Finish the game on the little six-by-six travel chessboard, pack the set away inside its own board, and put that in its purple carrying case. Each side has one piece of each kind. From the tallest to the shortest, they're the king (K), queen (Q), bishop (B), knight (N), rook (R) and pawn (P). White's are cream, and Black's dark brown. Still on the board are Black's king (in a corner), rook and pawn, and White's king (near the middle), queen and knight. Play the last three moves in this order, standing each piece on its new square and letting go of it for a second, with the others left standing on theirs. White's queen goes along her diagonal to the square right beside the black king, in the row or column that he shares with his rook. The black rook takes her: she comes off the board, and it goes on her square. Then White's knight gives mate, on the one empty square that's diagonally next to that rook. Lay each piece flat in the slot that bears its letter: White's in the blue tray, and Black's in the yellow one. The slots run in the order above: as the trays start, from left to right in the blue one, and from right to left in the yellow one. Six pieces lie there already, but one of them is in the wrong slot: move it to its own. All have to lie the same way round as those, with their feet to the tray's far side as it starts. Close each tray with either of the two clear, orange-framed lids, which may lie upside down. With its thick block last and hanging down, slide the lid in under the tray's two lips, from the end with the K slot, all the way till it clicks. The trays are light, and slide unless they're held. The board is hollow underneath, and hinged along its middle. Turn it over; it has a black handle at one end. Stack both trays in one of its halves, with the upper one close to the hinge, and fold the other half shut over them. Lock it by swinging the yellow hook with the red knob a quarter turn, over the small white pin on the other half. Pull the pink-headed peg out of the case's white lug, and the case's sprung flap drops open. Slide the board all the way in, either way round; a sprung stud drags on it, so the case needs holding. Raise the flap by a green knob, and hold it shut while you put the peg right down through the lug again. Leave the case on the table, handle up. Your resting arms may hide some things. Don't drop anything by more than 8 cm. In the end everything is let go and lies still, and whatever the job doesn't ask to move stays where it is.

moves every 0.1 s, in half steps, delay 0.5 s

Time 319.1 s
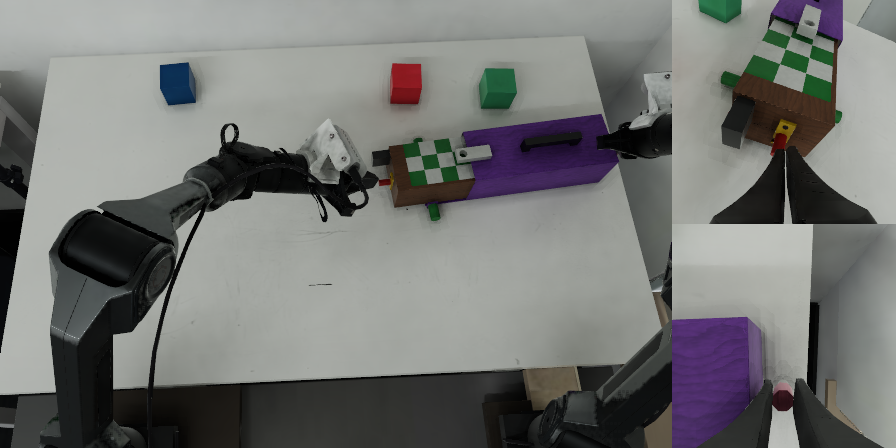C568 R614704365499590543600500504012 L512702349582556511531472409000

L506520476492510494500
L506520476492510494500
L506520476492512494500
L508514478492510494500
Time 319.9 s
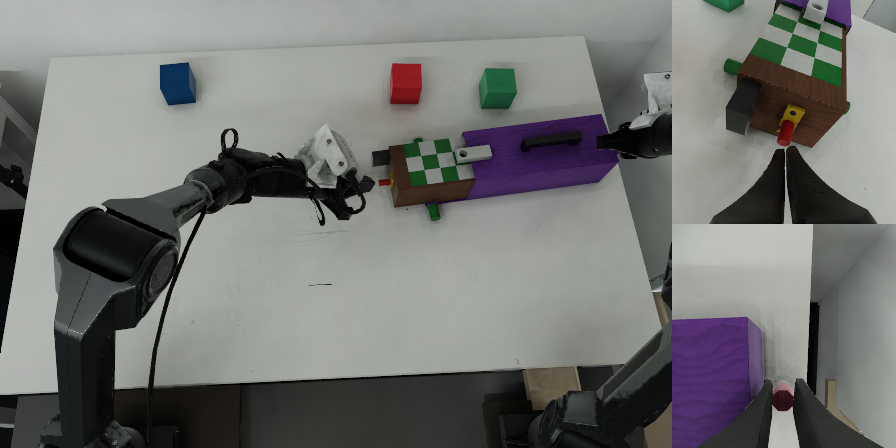C568 R614704365499590543600500504012 L511705349582556511532472409000

hold
hold
hold
hold
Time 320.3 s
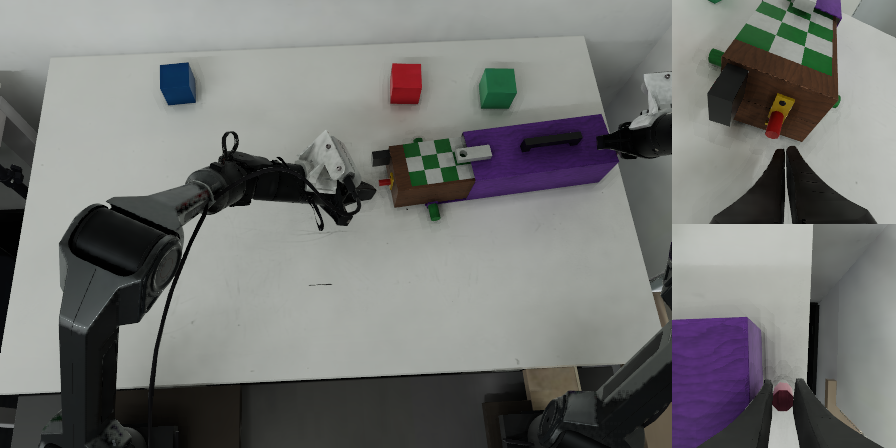C568 R614704365499590543600500504012 L511707346584554506527468409000

hold
hold
L513502500503502497500
L527504498505504496500
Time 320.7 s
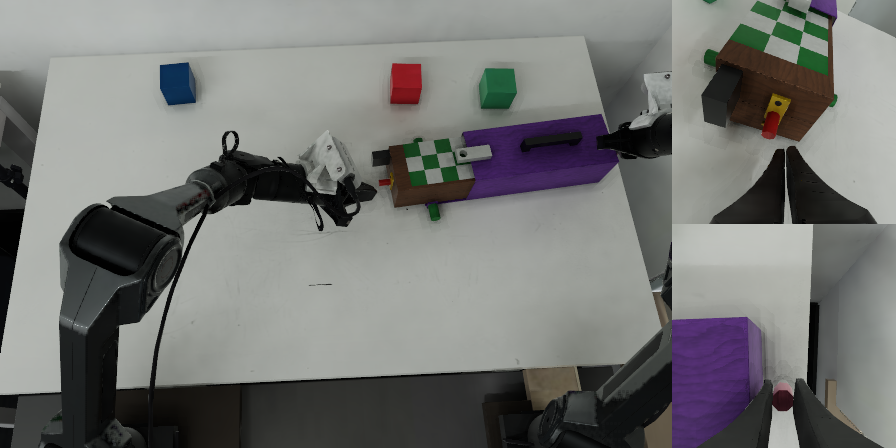C568 R614704365499590543600500504012 L512707346584554505526468409000

L537504498507506496500
L544502497509508495500
L547496500511508494500
L545494504511506494500
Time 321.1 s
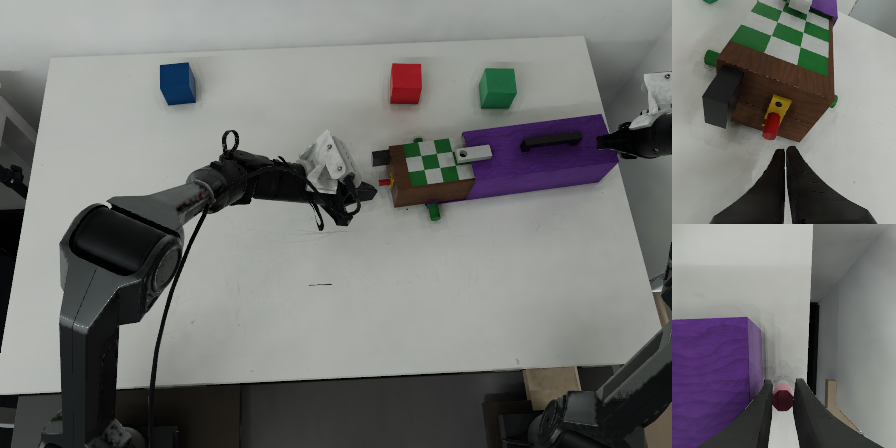C568 R614704365499590543600500504012 L512707346584554505526468409000

L550490507511508494500
L556488508512508493500
L565488509514510491500
L572488505514512491500
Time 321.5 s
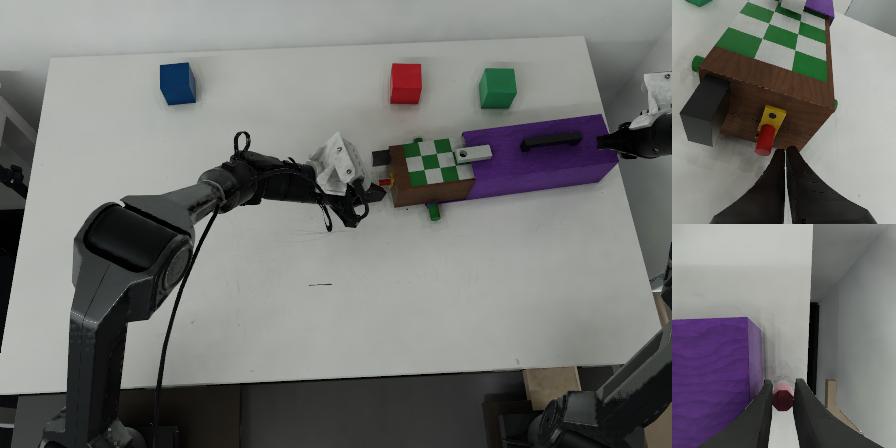C568 R614704365499590543600500504012 L516709346585553503523470407000

L575488503514512491500
L577486501515512490500
L572486500514510491500
L564486499512508490500
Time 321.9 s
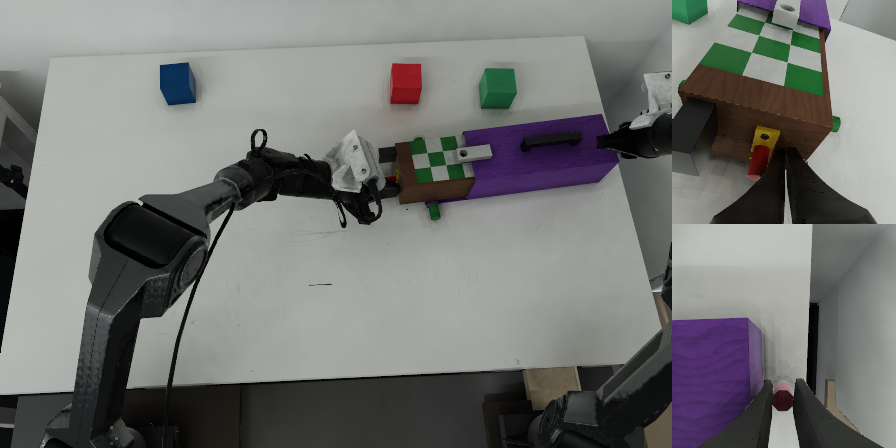C568 R614704365499590543600499504012 L523709348586551503518474405000

L556486498511506491500
L541484497508504494500
L539482496508504494500
L536480496508504494500
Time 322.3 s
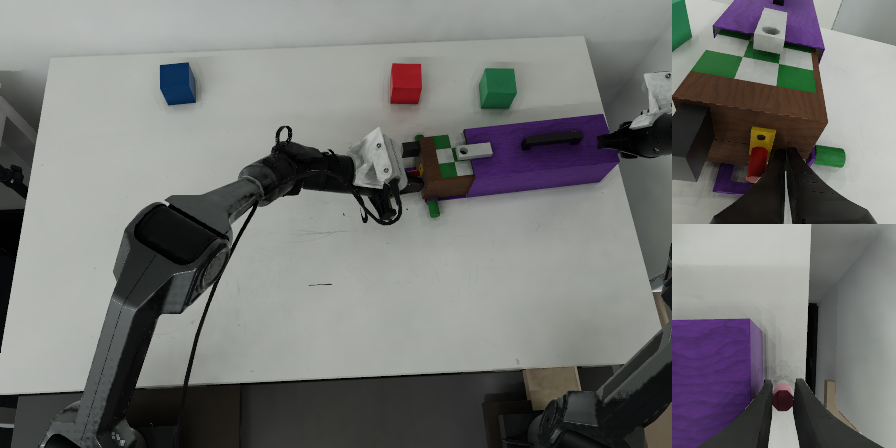C568 R614704366499590543600499504012 L532709350588547501512479403000

L536480496508504494500
L535482495506504495500
L535482495506502495500
L535482495506502495500
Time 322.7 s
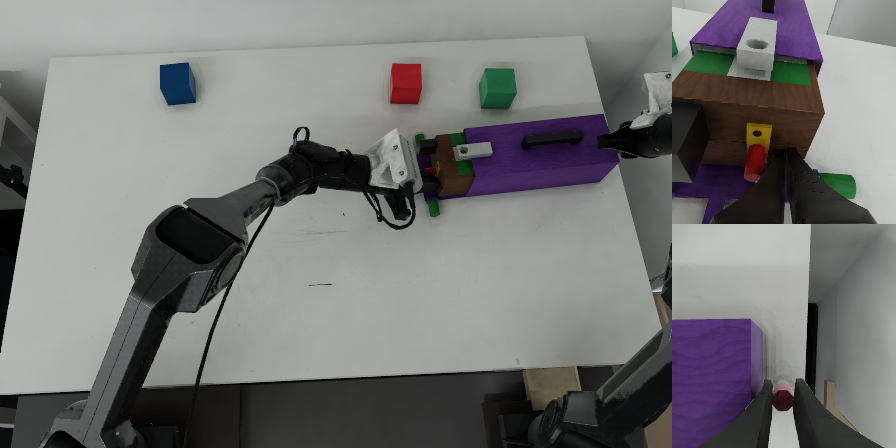C568 R614704366499590543600499504012 L539710351589545500508484402000

L532482494506502495500
L526482494505502496500
L522480492
L519480492
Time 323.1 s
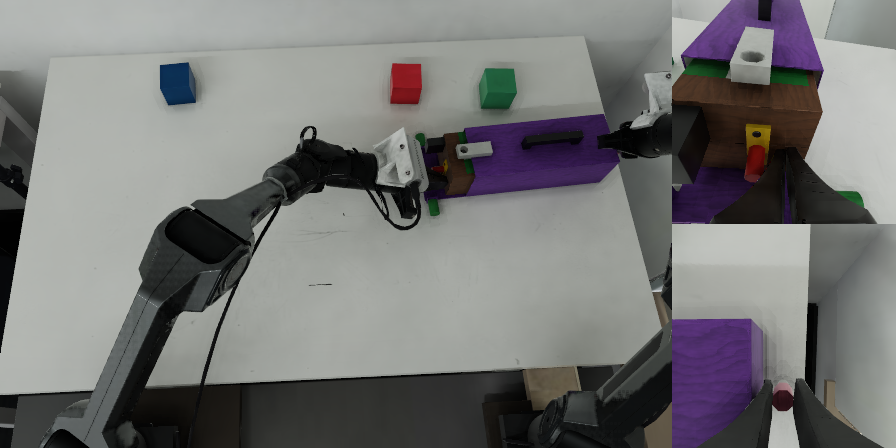C568 R614704366499590543600499504012 L542709352590543499505486401000

L518480493
L518480493
L518480493
L516482494
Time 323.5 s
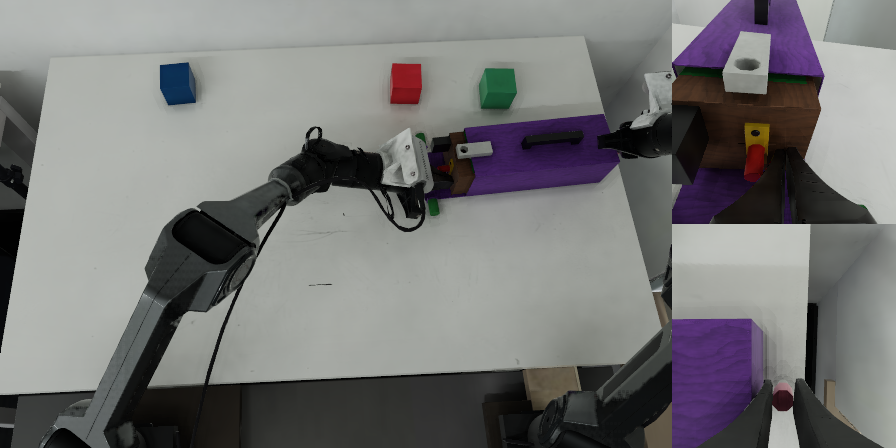C568 R614704366499590543600499504012 L544710352591542499504488401000

L512484495
L507486499
L506486501
L503486500
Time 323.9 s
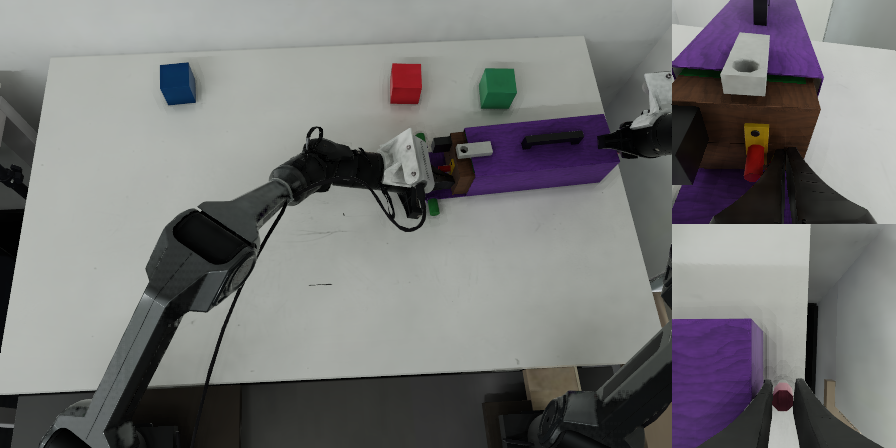C568 R614704366499590543600499504012 L544710352591542498504488401000

L503488500
L503490500
L500490500
L498492501
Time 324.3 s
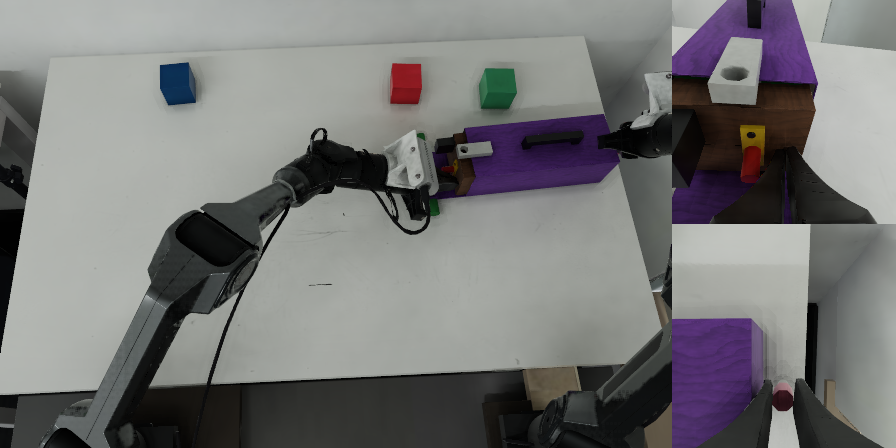C568 R614704365499590543600499504012 L546709352591542498504488401000

L497494503
L497498503
L495498504
L495498504
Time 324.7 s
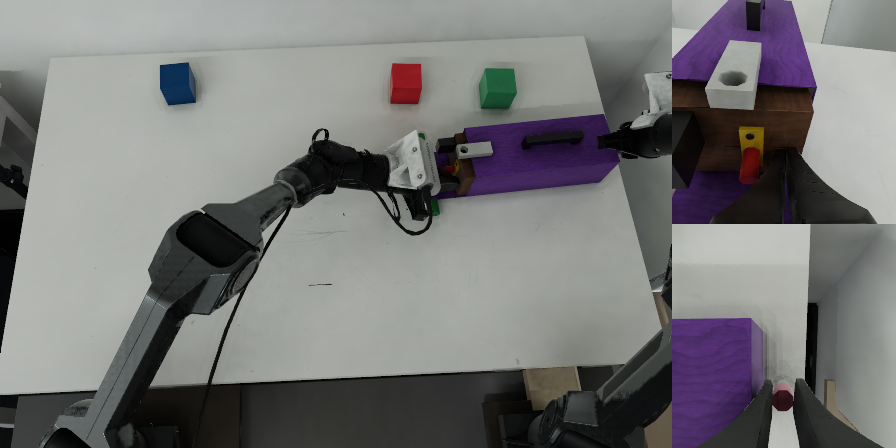C568 R614704365499590543600499504012 L546709351591542499504488401000

L497498503
L497500503
L497498503
L497498503
L497498503
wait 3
L497508503
L498510501
L498510501
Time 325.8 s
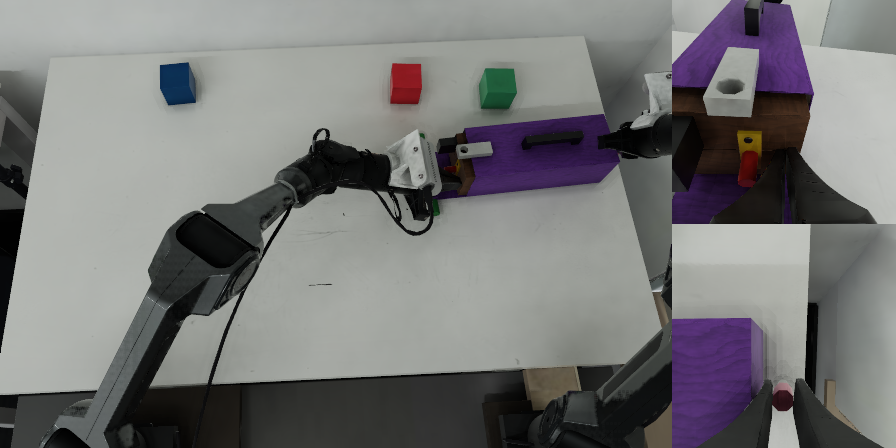C568 R614704365499590543600499504012 L547708351591542498503488401000

L495516504
L494522505497498503500
L498522510498498501500
L502520514500498500500
L510518512504500499500
L519514510506500498500
L524512506507502496500
L529514504509502495500
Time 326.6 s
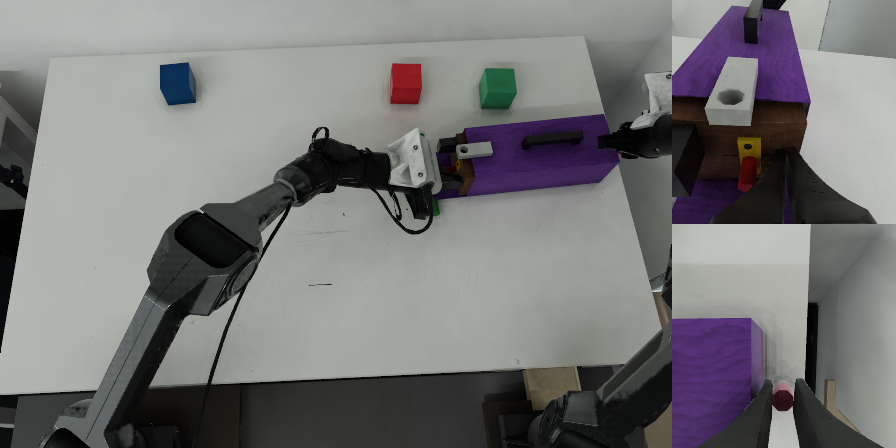C568 R614704365499590543600499504012 L547707351591541498503489401000

L533514502509504495500
L533514499509504495500
L526514497506502498500
L525516495504502499500
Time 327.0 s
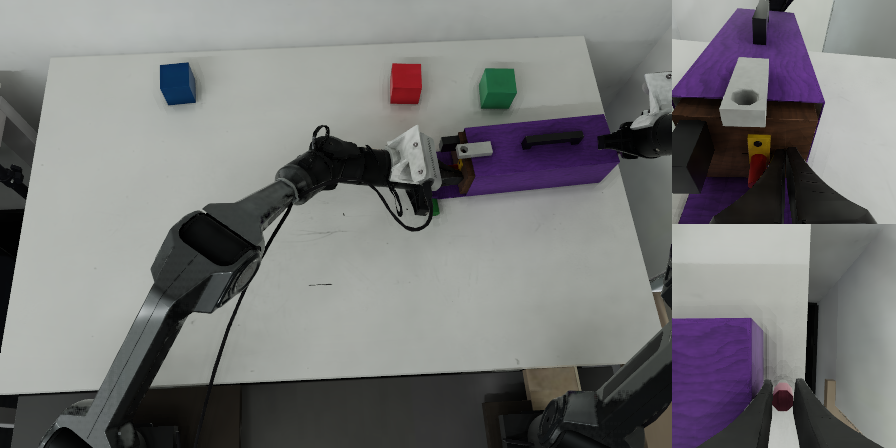C568 R614704365499590543600499504012 L548707353592539499503491400000

L526514494504502499500
L526514494504502499500
L528514493506502501500
L528516493507502499500
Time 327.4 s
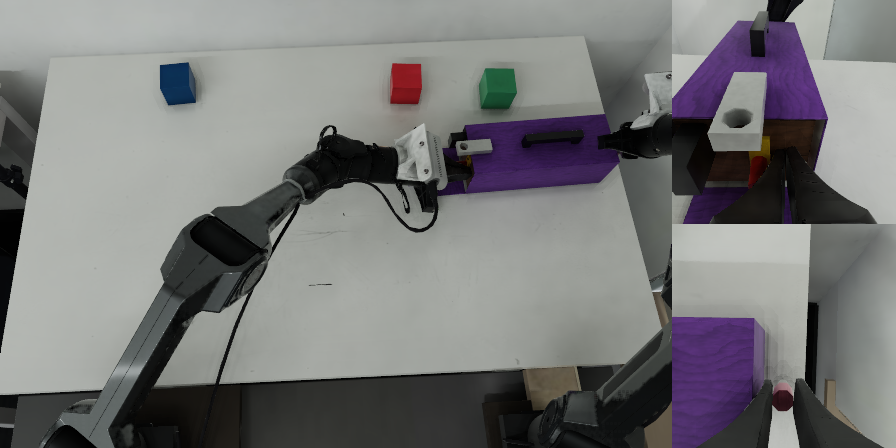C568 R614704365499590543600499504012 L552707355593535499501495400000

L528516493507504499500
L522516492
L516516492
L511516491
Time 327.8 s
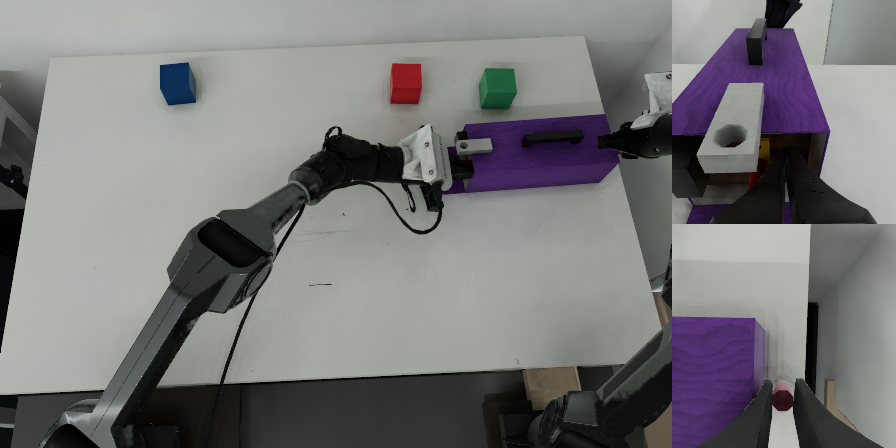C568 R614704365499590543600499504012 L554707356594533499500498400000

L509516492
L508516494
L508516494
L506514495
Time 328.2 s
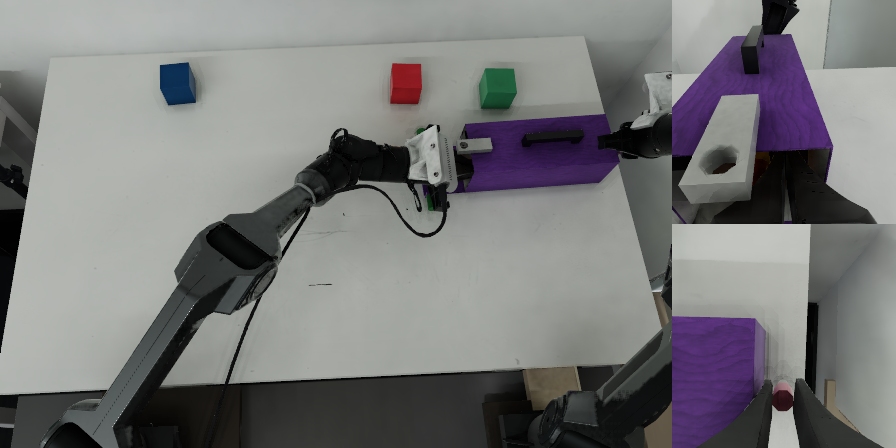C568 R614704365499590543600499504012 L557706356595531499499501400000

L503512497
L502508499
L502508499
L502508499
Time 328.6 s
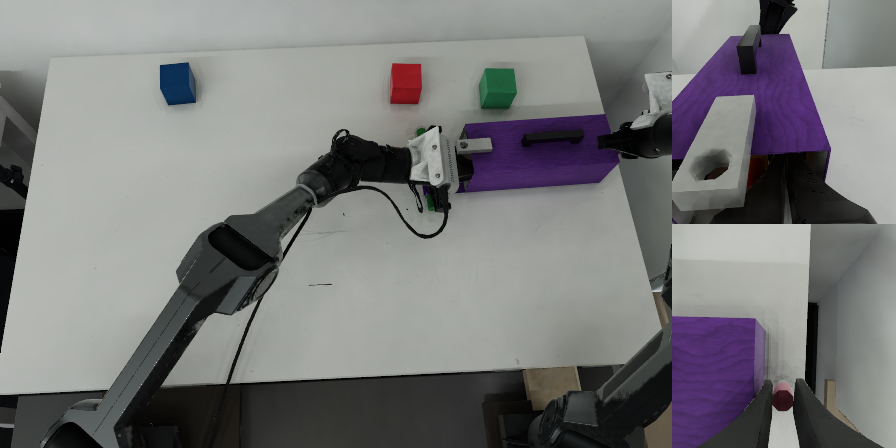C568 R614704365499590543600499504012 L558707355595531498498501400000

L502506499
L502506499
L503506497
L503504497
L500504497
L502502496
L500502497
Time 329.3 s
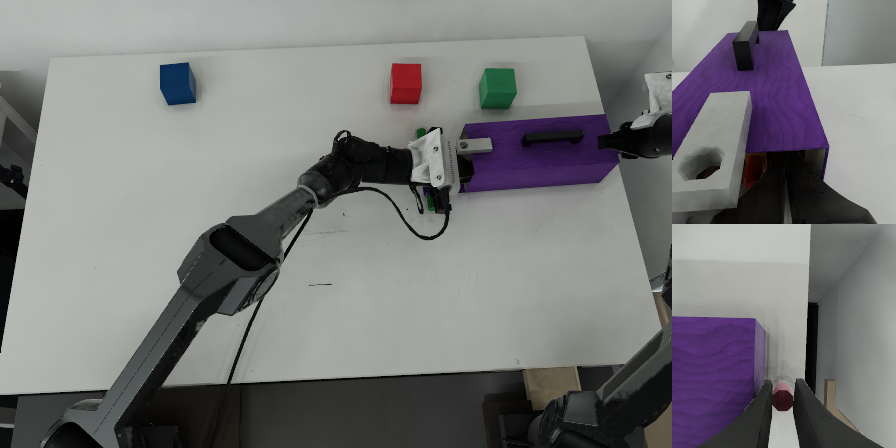C568 R614704365499590543600499504012 L558708355595532499498502400000

L500500497
hold
hold
hold
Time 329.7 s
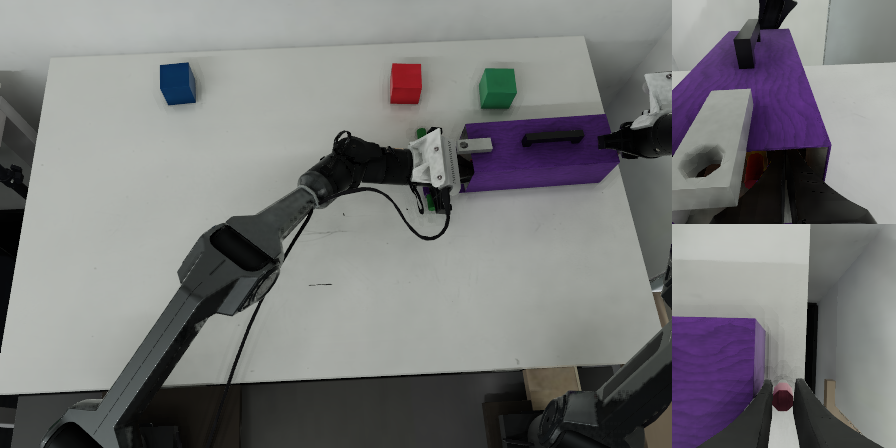C568 R614704365499590543600499504012 L558708355595532499498502400000

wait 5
L482500497493498504500
L464502494488494507500
L448496497486492509500
L441484507488490507500
R504500499 L435480515491490508500
R504500499 L431476521491488508500
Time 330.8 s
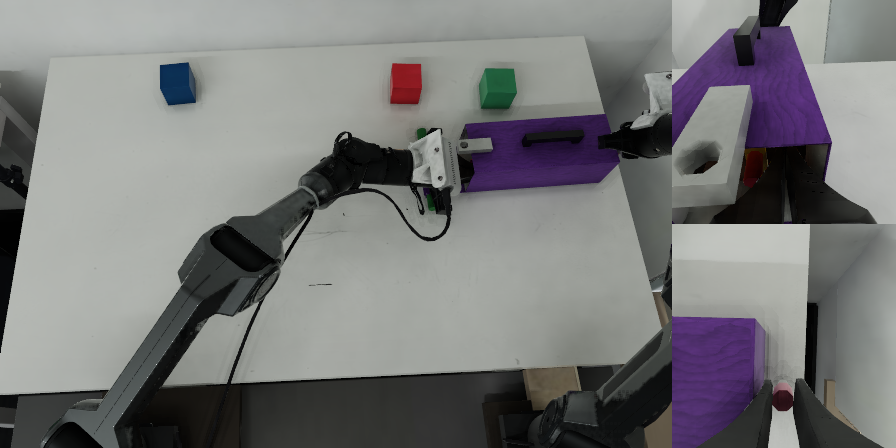C568 R614704365499590543600499504012 L558709355594533499499501400000

R506500501 L441470523483488511500
R506500501 L451464525476488515500
R504500499 L462458524470488520500
L470458520466486525500
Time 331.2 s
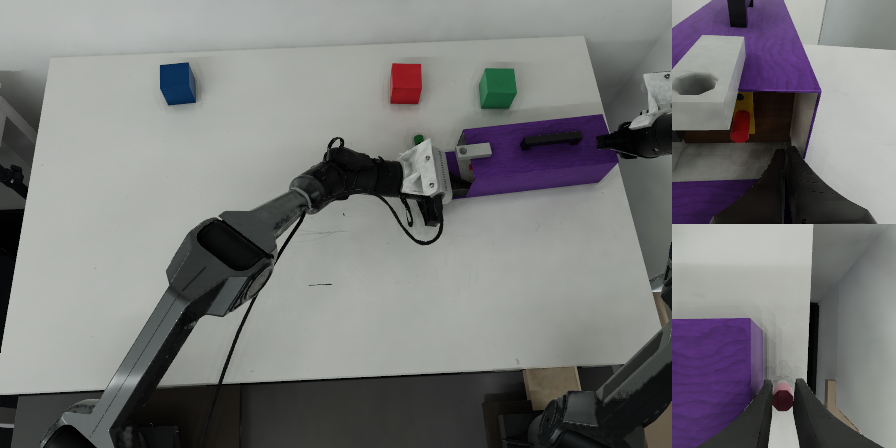C568 R614704365499590543600499504013 L553712351592539497501491400000

L474456519468482527526
L476456518469478528526
L476458515472472529517
L479460512475470529500
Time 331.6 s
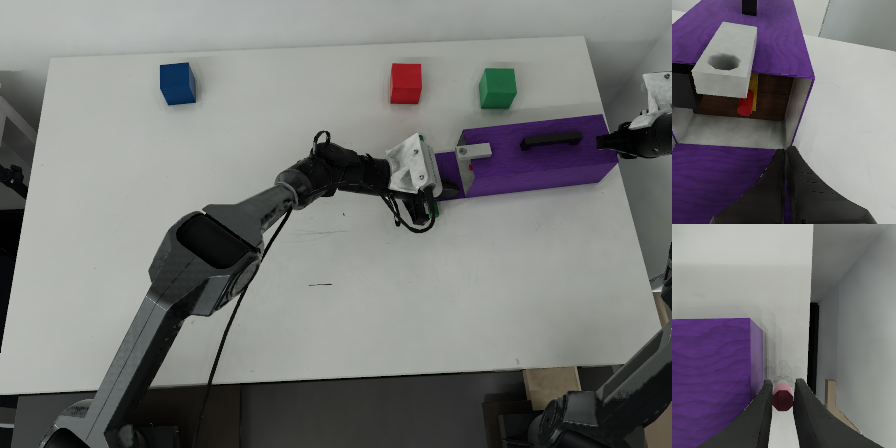C568 R614704365499590543600499504013 L546711349589545496505482402000

L477464514479464531500
L477466519483460530500
L477468522487456529500
L476468525492454528500
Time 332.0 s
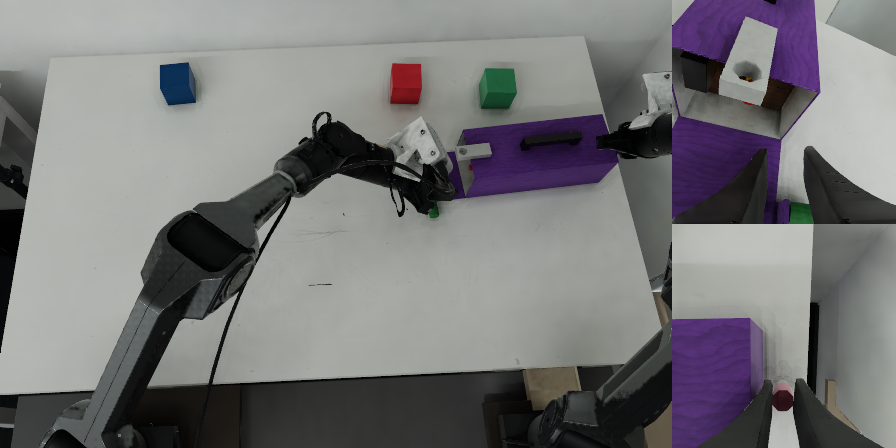C568 R614704365499590543600499504013 L543707348582557491515463408023

L479470528495450525500
L479470531501448523500
L480472535504446520500
L481472537507444518500
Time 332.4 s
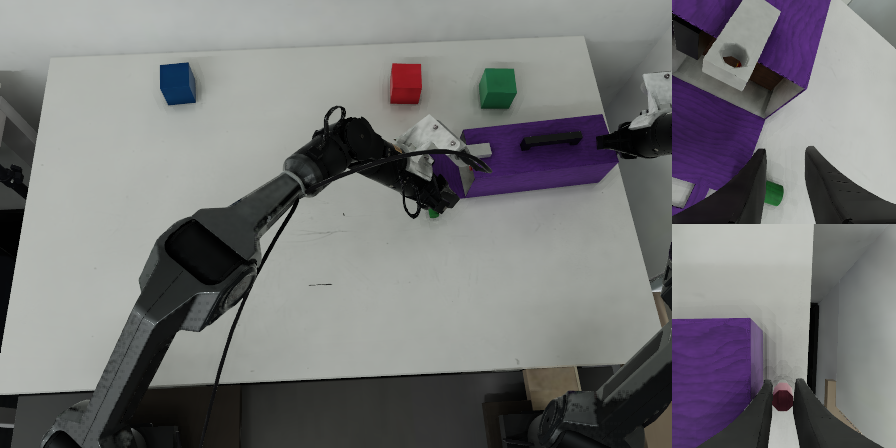C568 R614704365499590543600499505013 L541704343571569489534452419025

L480478538510444515500
L481478539514444514500
L482480541519444510500
L483484543522444511500
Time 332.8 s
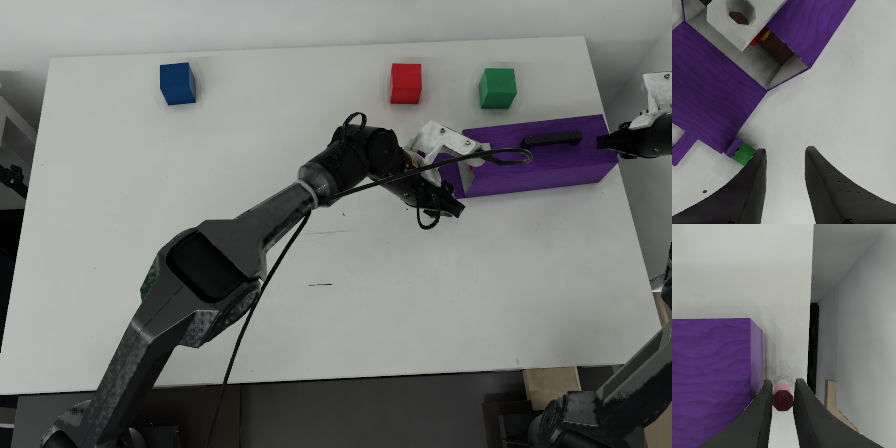C568 R614704365499590543600499504013 L539703337557582495561453436025

L485486544526444507500
L487488547529444504500
L488488549531448500500
L493486550534452497500
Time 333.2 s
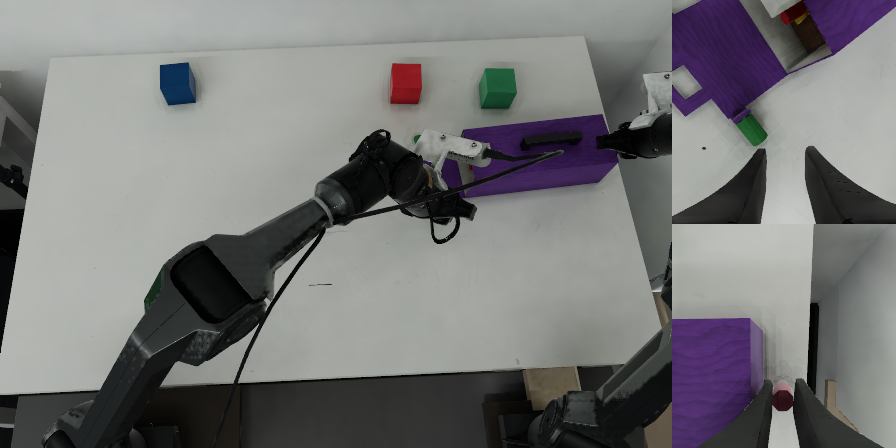C568 R614704365499590543600499504013 L537702334545589505581462456025

L495484554532466494500
L498484557533472493500
L498488557533474493500
L499490555535474495500
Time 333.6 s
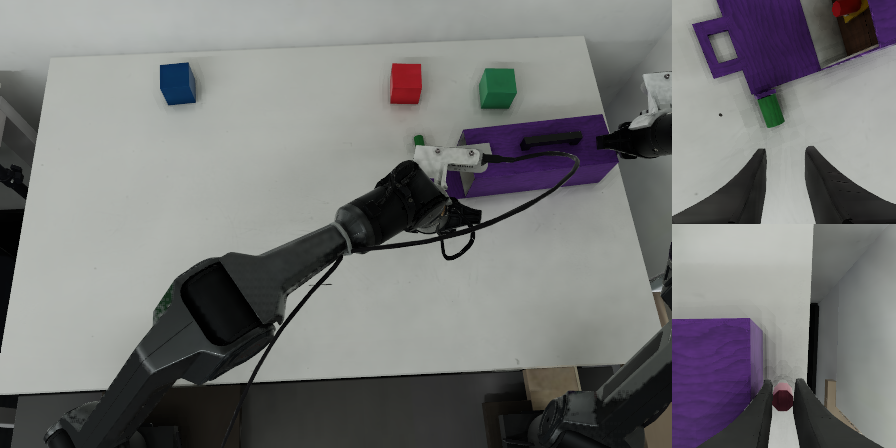C568 R614704365499590543600499504013 L536704331533593518593471478025

L504490554532484494500
L502490553526496497500
L499488552522502498500
L499488552520504499500
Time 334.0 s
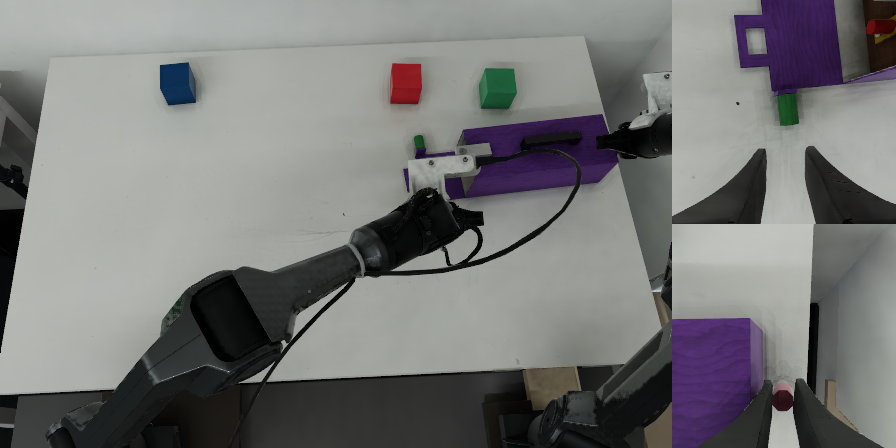C568 R614704365499590543600499504013 L534705330524592532597475501025

L499488552520506499500
L499486552520506499500
L503484547519506497500
L501484538516506497500
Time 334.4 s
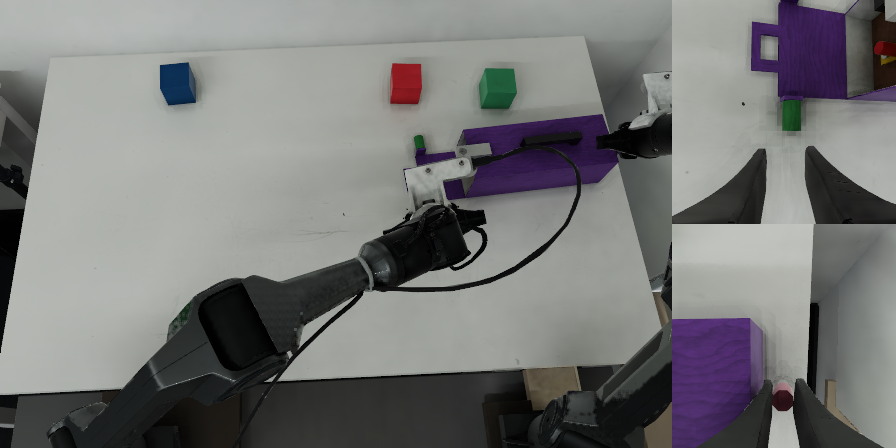C568 R614704365499590543600499504013 L535706330521589540596473510025

L501488526512504498500
L500492513507502499500
L500496503
hold
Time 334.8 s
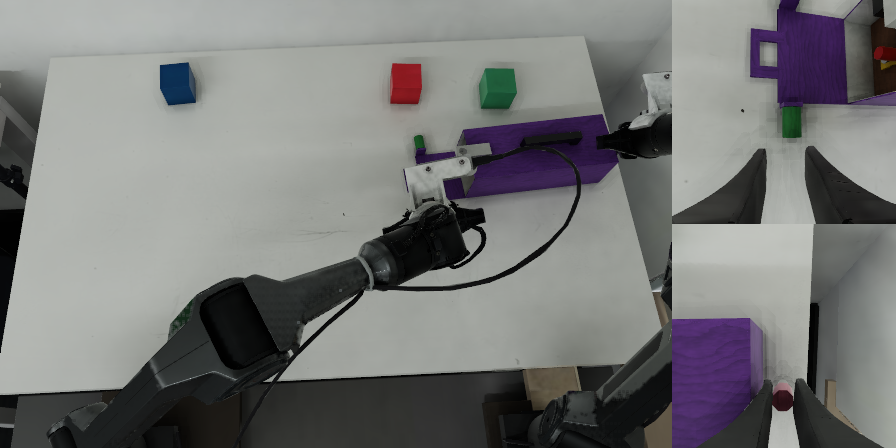C568 R614704365499590543600499504013 L535706332521588543596473509025

hold
hold
L502496499
L502496499
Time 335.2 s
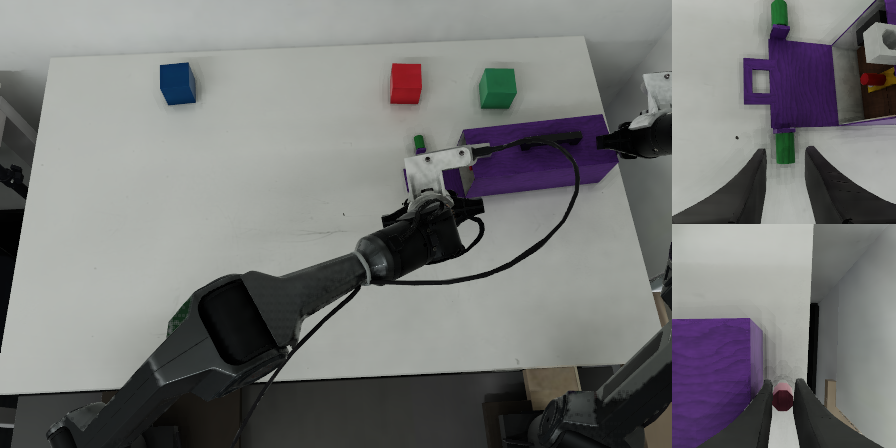C568 R614704365499590543600499504013 L535705337523585547596472505025

L502496499
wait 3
L503496495
L504496489501496502500
L504496486501494502500
L505496481501492502500
L501496486501494502500
L499496493
L496498498
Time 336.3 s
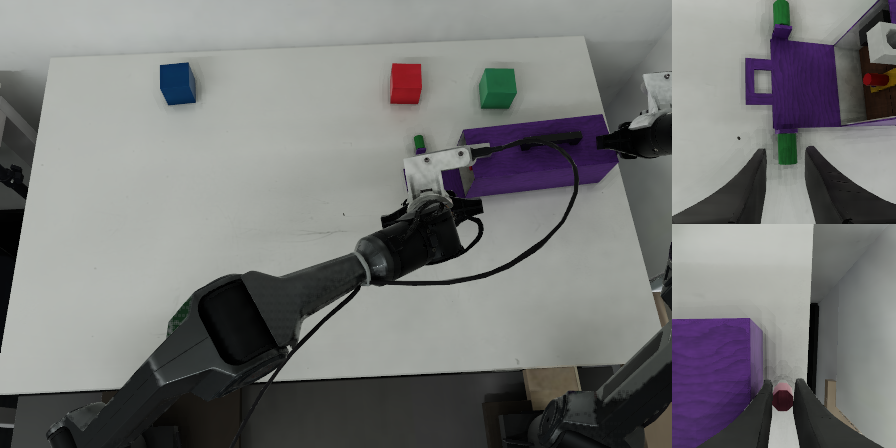C568 R614704365499590543600499504013 L535705337522585547596472506025

L494498499
L496498498
L496498498
L496498498
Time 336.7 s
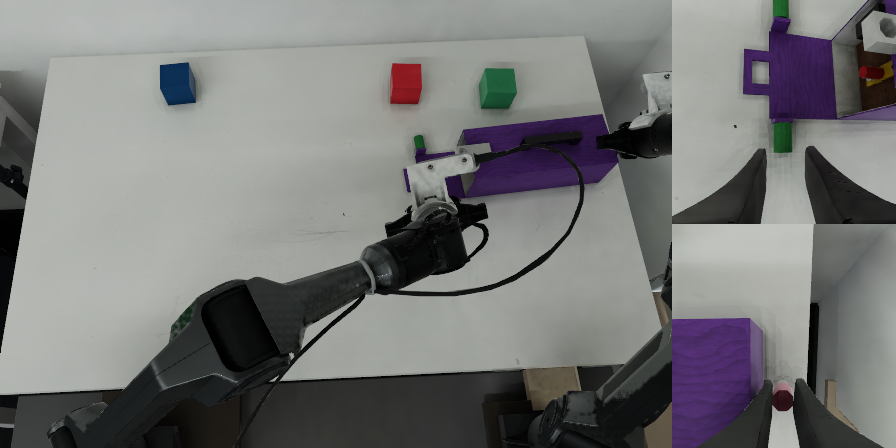C568 R614704365499590543600499504013 L536705334521585549595471508025

hold
hold
hold
hold
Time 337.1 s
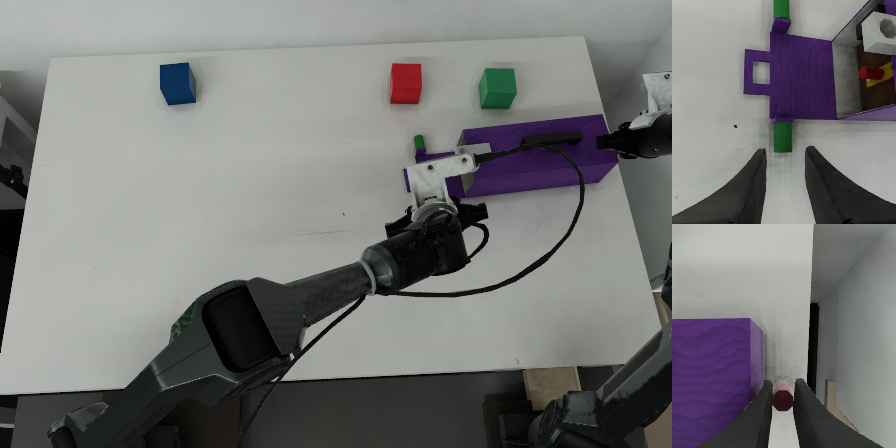C568 R614704365499590543600499504013 L536705334521585549595472509025

hold
hold
hold
L504510507
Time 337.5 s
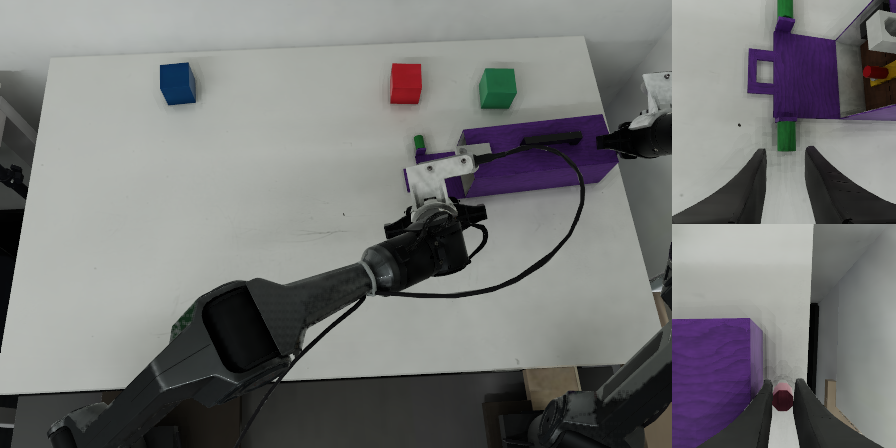C568 R614704365499590543600499504013 L535705334520585549596473509025

L506520513501500502500
L506528516
L500538516
L499538514
L499534514
L500530516
L500530516
L500528516
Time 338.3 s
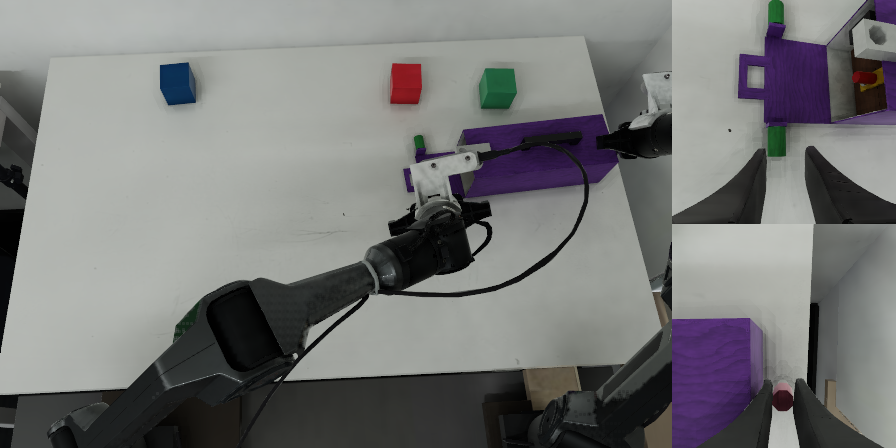C568 R614704365499590543600499504013 L537705335521584550595471508025

L499522511
L501518510
L501514507
L501514507
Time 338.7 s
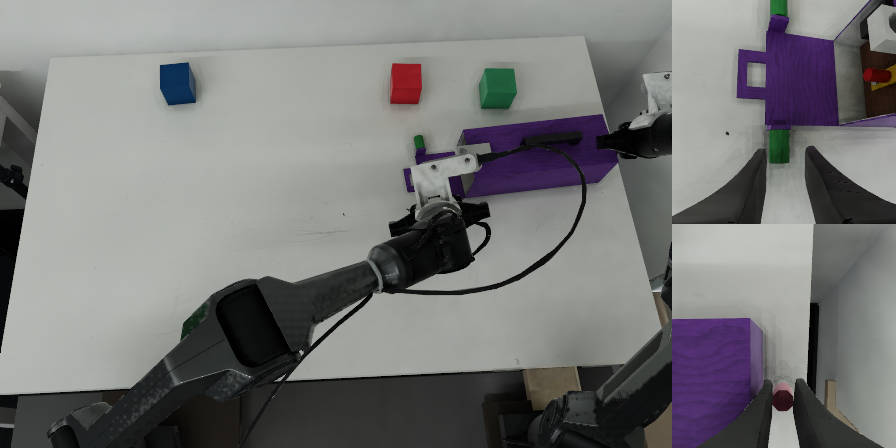C568 R614704365499590543600499504013 L537708336520584550596472509025

L499514506
L499514506
L499512506
L500508503
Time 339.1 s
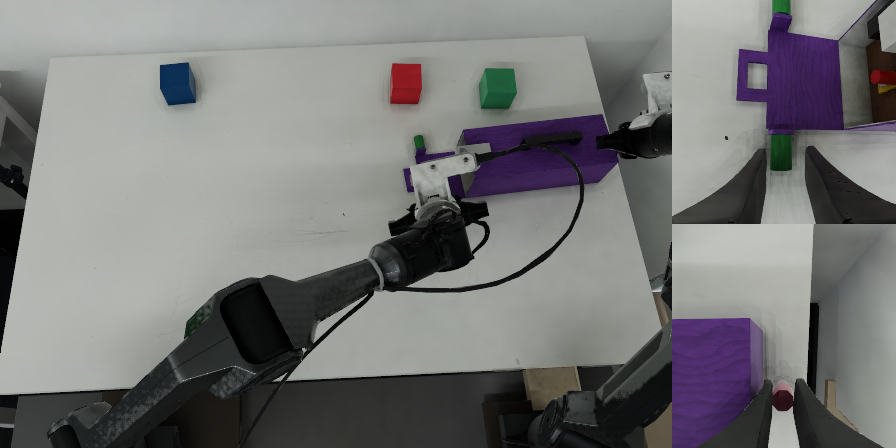C568 R614704365499590543600499504013 L537709337519585550596473510025

L498504501
hold
hold
hold
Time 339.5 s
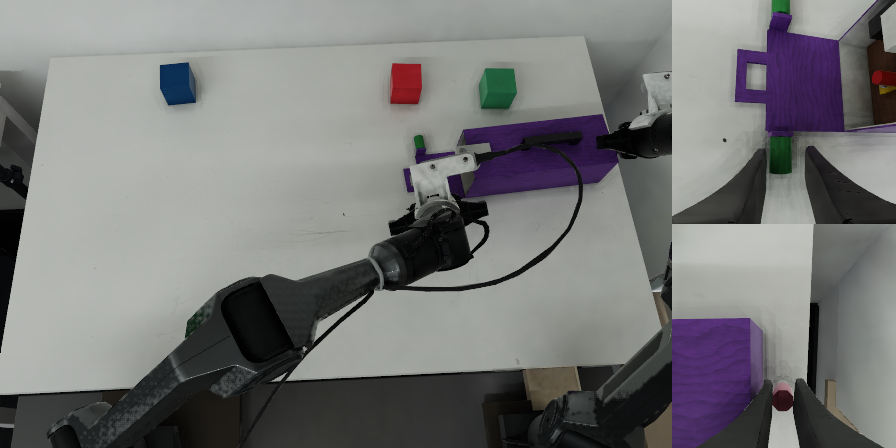C568 R614704365499590543600499504013 L537710338520584550596472509025

hold
L497504500
L494506499
L496504501
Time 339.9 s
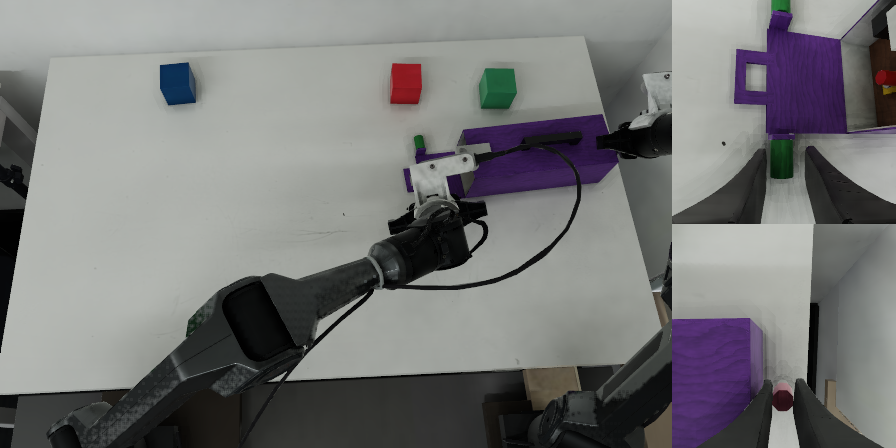C568 R614704365499590543600499504013 L537711338520584550596472509025

L496502501
L498496501
hold
L500496500
L500496500
L500496500
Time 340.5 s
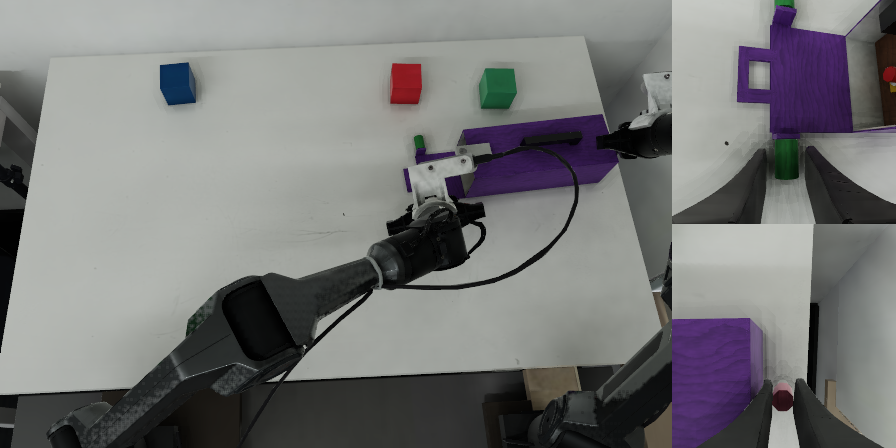C568 R614704365499590543600499504013 L537712338519585549596473509025

L500496500
L500496500
L500496500
L500496500
L501496502
L501496502
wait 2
L500498500500500500475
L500498500500500500475
L500500500498500501485
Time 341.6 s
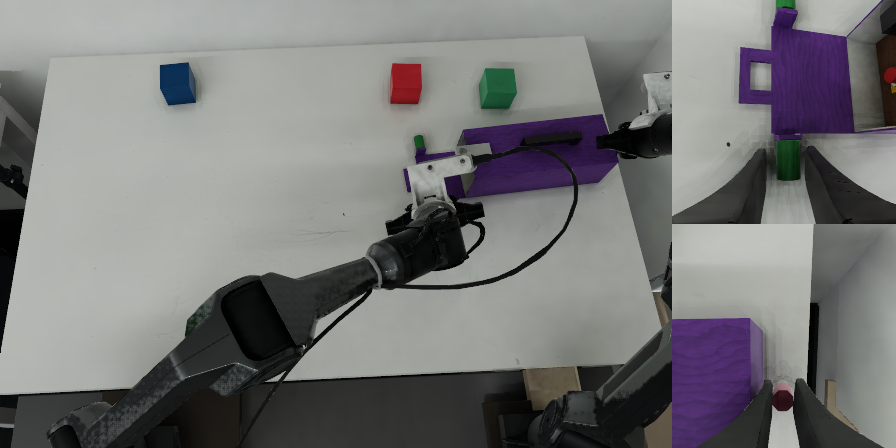C568 R614704365499590543600499504013 L536712338519585549596473508025

R501498502 L500500500498500501485
R501498502 L500500500500500500485
R501498502 L503488500498500486490
R500498503 L507472502500500472490
L513464503497504459490
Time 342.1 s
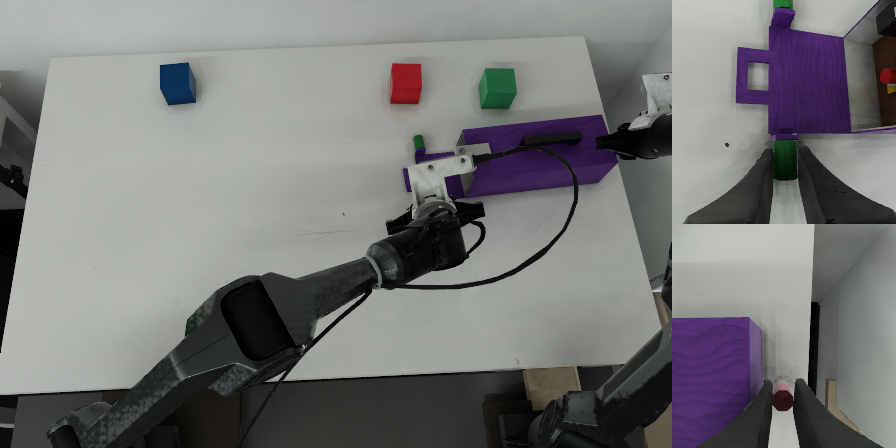C568 R614705365498590543600500504013 L536712338520585550596473508015

R501496502 L518462500493506454490
R501496502 L523466499490508454490
R501496502 L527468495489510452490
R501498502 L535470495490512451490
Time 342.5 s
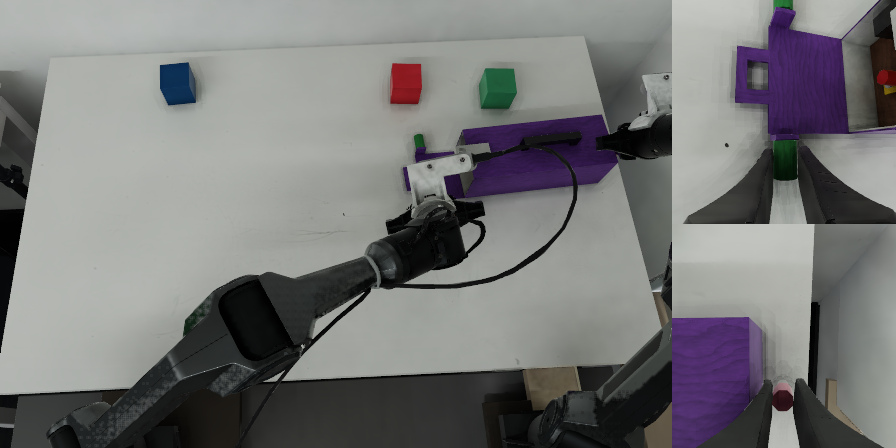C568 R614705365498590543600500504013 L537711338522584550595470508015

L545470494495514450490
L550470495502510449490
L554468496506504448490
L553472498515492449490
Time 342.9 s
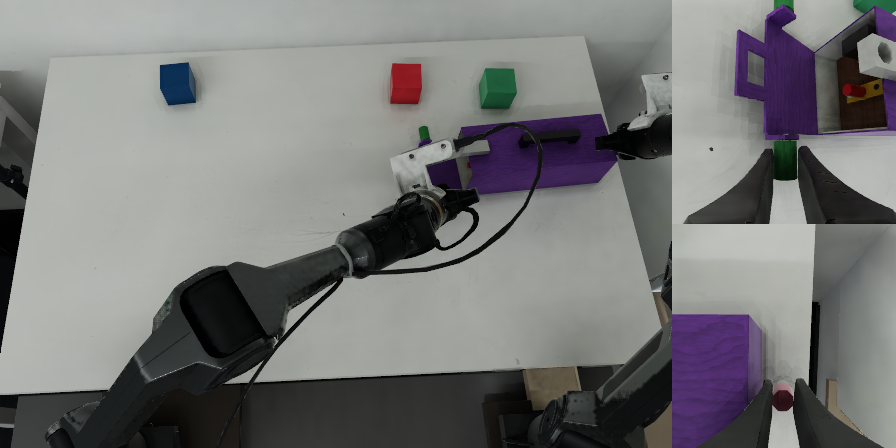C568 R613705365498591542600500504013 L538705340541578547586450508015

L547476497520482452490
L541482499524474457490
L535486505528470461490
L527488514530464467490
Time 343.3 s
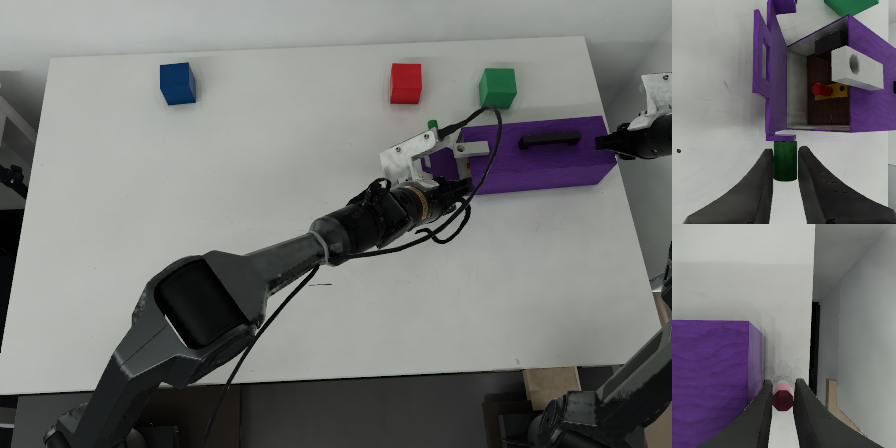C568 R613705365498591542600500504013 L541703340561568541573432506015

L519490520530460470490
L514492523528460474490
L512492524526462478490
L511494522520472486490
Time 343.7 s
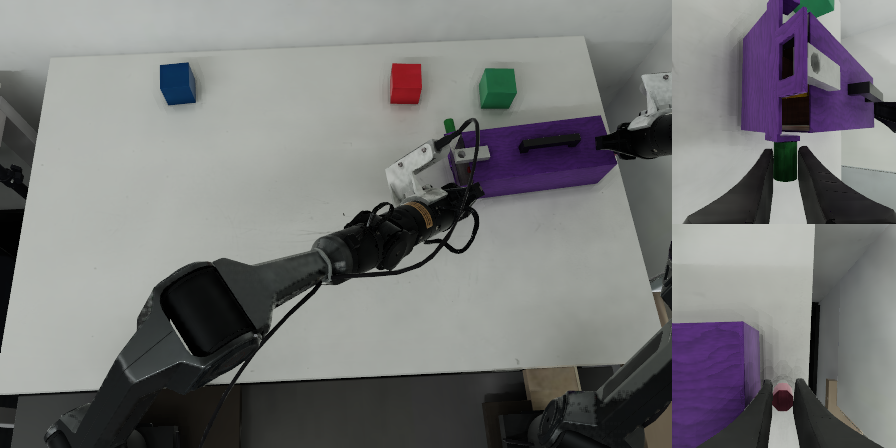C568 R613705365498590543600500504013 L549701338571550549556417505015

L509498521515482493490
L503498516512488498490
L499498514513492500490
R507478499503502500490 L495498512513494503490
